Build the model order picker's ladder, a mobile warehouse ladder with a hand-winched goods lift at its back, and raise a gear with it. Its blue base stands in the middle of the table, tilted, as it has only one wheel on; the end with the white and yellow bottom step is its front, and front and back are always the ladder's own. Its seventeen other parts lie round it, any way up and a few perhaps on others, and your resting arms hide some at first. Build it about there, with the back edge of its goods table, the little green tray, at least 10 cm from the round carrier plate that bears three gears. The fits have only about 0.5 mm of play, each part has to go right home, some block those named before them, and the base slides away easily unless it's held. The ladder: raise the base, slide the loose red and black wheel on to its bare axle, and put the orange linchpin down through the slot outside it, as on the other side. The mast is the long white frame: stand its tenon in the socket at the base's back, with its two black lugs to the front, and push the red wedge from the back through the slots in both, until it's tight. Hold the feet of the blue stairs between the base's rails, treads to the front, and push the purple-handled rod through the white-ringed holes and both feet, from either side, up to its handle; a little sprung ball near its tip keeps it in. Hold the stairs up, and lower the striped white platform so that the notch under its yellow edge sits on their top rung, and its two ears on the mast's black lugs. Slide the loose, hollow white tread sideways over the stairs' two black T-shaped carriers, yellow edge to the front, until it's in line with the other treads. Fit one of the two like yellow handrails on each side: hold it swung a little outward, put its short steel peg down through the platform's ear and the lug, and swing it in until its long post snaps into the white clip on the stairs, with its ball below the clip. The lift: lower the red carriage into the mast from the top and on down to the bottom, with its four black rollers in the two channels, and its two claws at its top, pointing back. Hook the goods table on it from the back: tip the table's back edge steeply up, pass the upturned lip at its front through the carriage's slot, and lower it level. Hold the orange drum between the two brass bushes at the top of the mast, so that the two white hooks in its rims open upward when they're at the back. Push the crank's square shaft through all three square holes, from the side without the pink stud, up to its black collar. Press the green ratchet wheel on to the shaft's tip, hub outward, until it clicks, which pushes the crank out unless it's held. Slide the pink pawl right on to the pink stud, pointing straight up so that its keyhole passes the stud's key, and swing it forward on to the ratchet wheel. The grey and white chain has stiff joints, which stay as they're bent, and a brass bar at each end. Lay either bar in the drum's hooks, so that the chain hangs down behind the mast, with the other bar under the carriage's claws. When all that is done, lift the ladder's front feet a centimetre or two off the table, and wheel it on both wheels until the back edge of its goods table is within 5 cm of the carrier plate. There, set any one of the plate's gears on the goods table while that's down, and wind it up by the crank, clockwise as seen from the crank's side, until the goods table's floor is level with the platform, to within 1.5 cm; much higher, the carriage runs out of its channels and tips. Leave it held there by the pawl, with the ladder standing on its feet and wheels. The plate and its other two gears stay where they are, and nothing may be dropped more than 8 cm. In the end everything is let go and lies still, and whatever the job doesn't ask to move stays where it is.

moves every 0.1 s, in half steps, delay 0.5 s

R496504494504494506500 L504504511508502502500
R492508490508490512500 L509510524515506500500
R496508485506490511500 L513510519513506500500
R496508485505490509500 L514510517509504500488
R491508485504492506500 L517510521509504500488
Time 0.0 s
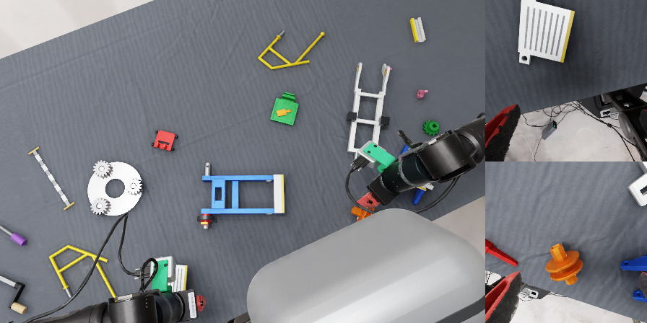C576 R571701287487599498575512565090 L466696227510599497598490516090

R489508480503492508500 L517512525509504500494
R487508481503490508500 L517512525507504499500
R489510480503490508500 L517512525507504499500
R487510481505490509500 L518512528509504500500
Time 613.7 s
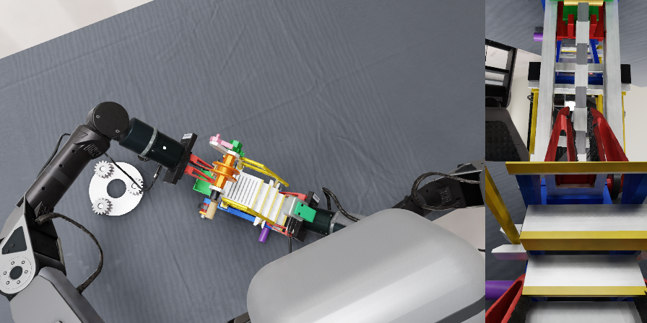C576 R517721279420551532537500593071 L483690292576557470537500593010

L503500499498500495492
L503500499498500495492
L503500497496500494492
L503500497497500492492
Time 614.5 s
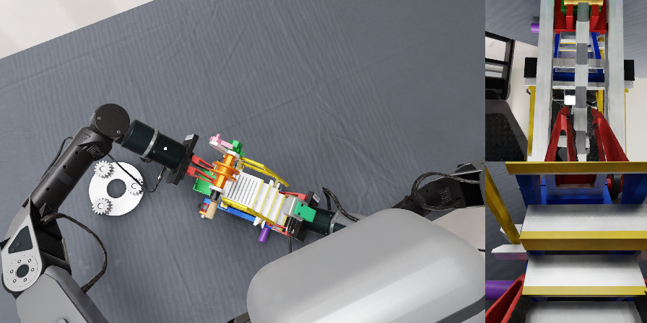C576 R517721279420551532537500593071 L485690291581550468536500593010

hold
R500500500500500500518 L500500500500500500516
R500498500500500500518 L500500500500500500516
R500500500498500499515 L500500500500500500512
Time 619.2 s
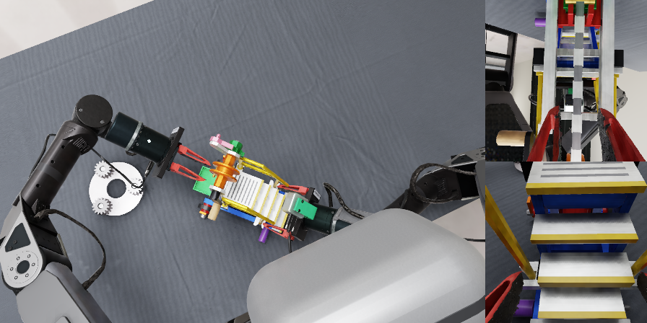C576 R515710279420550532537501593088 L478686294582548468537500593024

R500502500500500500493
R502504501500500500493
hold
hold
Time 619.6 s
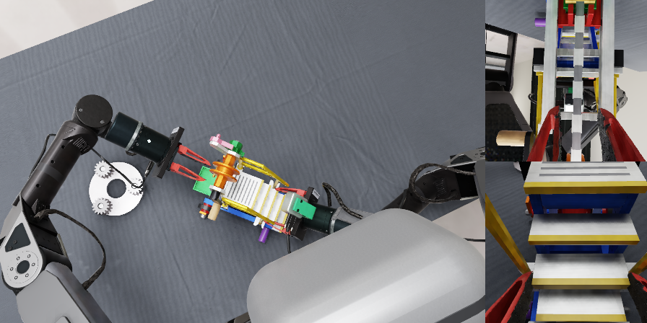C576 R515710280420550532537500593071 L478686294582548468537500593024

hold
hold
R499502502500500500517
R499500502500500500517
R505506498500500500511
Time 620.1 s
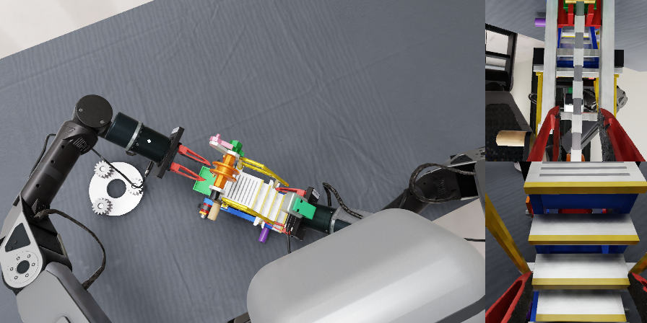C576 R514710280420550532537500593071 L478686294582548468537500593024

R511510494
R515514491
R513512495
R506512496
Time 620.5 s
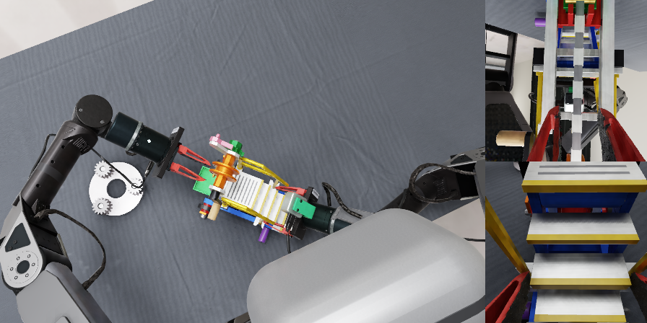C576 R514711280420550532537499593086 L478686294582548468537500593024

R503514499
R503516499
R503514499
R503512497
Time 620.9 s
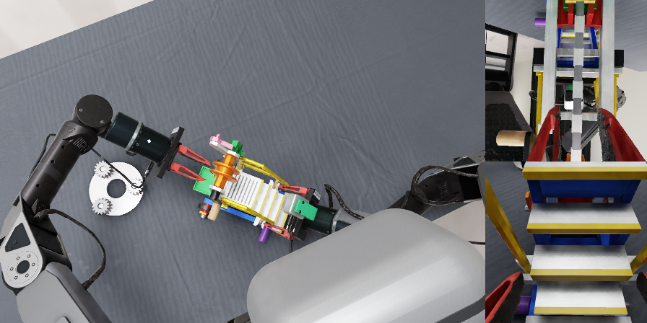C576 R516712279419550532537499593087 L478686294582548468537500593024

R503510497
R503510497
R503508499
R501506498
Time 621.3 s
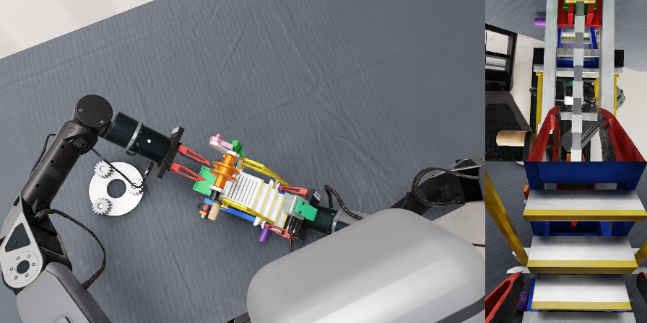C576 R516715279419550532537499593087 L478686294582548468537500593024

R500506500
R499506497
R499506497
R497506497
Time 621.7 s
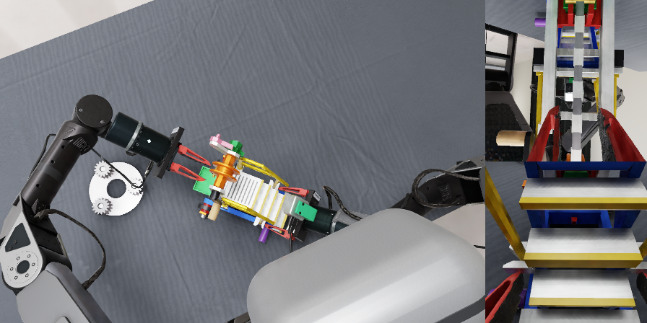C576 R516717279419550532537499593087 L478686294582548468537500593024

R499506497
R497506497
R497506497
R497506497
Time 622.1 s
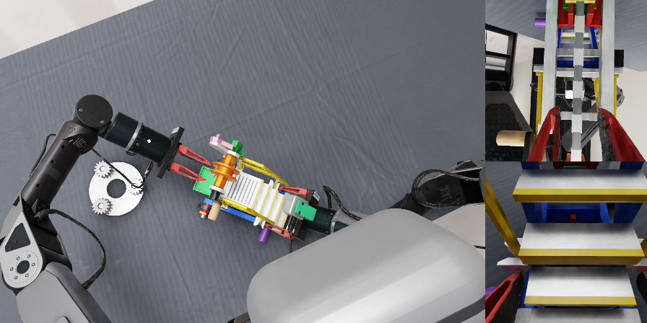C576 R516718280420550532537499593087 L478686294582548468537500593024

R497506497
R495504496
R495502496
R498500495497500501460
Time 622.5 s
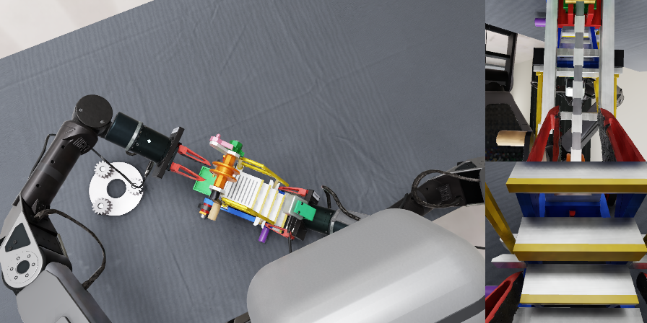C576 R516719280420550533537499593087 L478686294582548468537500593024

R500500496497500501460
R499500497498500499460
R499500497498500499460
R501500498500500500460
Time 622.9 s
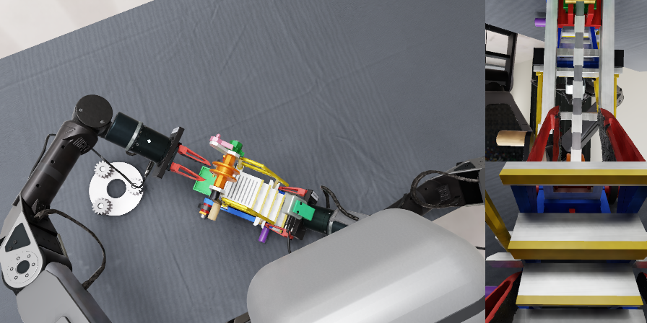C576 R516720280420550533537499593087 L478686294582548468537500593024

R501500498500500500460
hold
hold
hold
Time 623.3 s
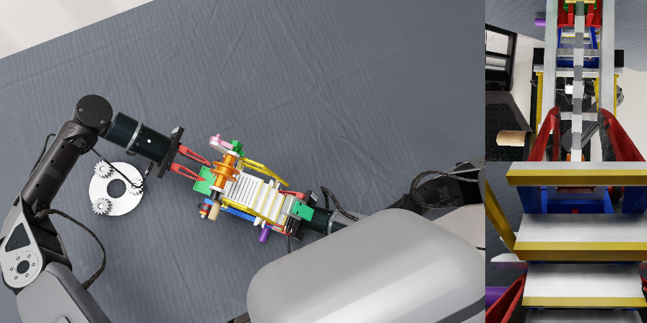C576 R515720280419550532536499593071 L478686294582548468537500593024

hold
L499488502500500500540
L497476501500500500540
L497474501500502500538
L497486501500502500520
L499496502500500500508
hold
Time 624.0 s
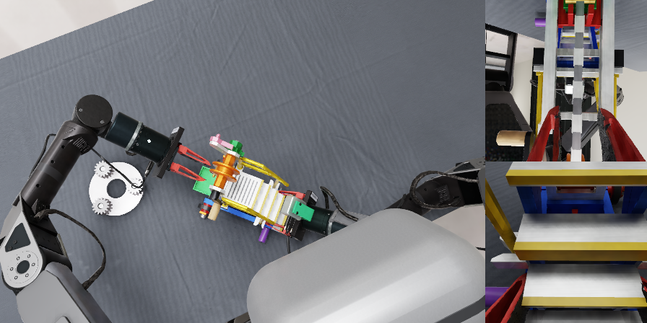C576 R516720280419550532537499593071 L478686294582548468537500593038

hold
hold
L494506499500498504500
L478524499500496513500
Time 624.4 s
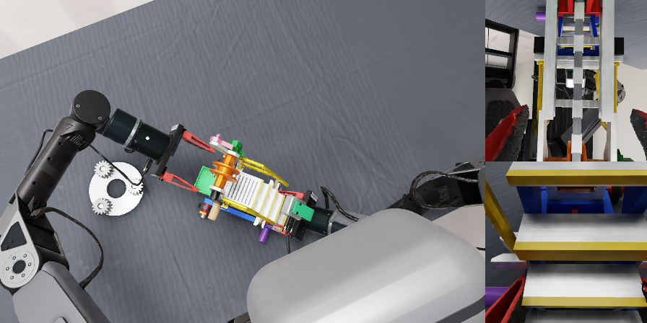C576 R516720280419550532537499593071 L478682294581548467538500593076

L455548497504492526500
L432566495506488536500
L412578490505486542500
L395582489507482547500
L384584489511480549500
L378576488511482547500
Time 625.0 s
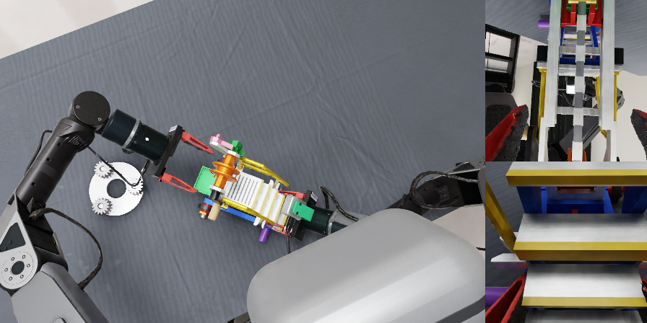C576 R516720280419550532537499593071 L475687294577556469535502593076

L378566488512482545500
L388552490512484541500
L406538490511488534500
L427528491511490525500
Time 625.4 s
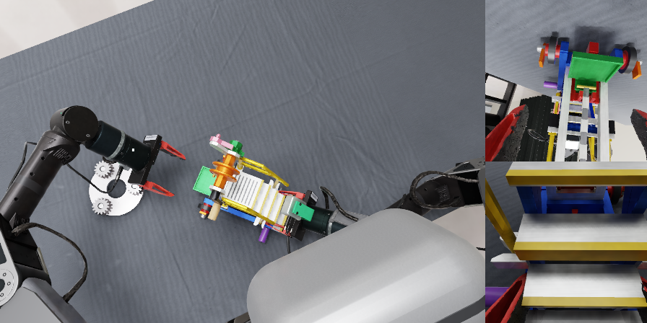C576 R516720280419550532537499593071 L455703294557580481523506597076

L455518493507494514500
L480510491502496505500
L496506494
L502504496
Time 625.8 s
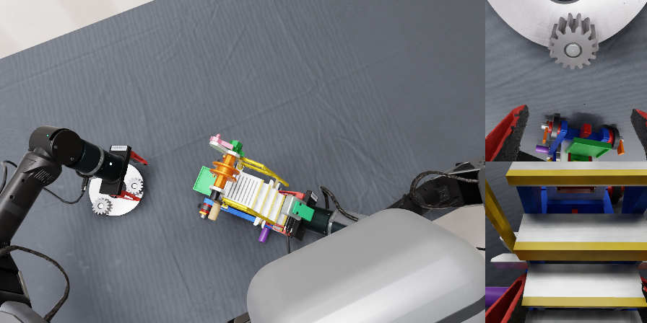C576 R516720280419550532537499593071 L433713293532595494511502599076

L502506496
L501506498
L501506498
L501504498
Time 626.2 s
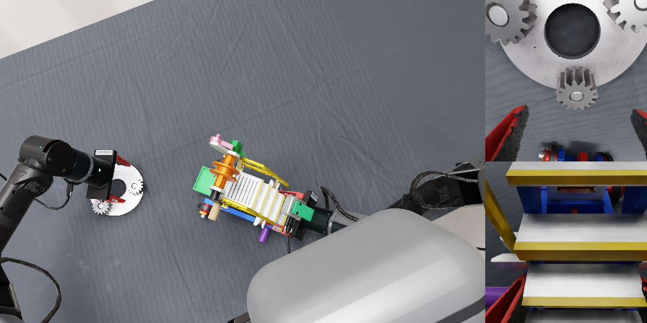C576 R516720280419550532537499593071 L427714293526597499508499600076

hold
hold
hold
R497492501497500497490
R497484501495500491490
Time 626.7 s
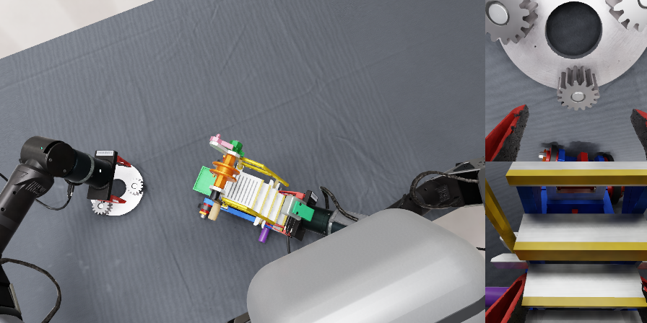C576 R516720280419550532537499593071 L428715293526597498508500600076

R495476502496500489490
R492468503499498493490
R489470504
R486472507504500506490
R484472506505500509490
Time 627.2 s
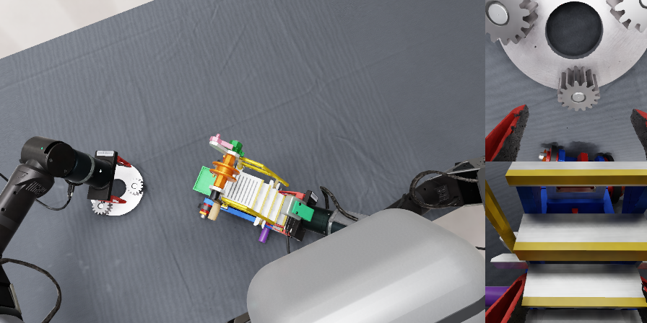C576 R516720279422554531537500593071 L428715293526597498508500600076

R484472506505498509490
R486472507505498509490
R486472507505498509490
R486474507505498509490
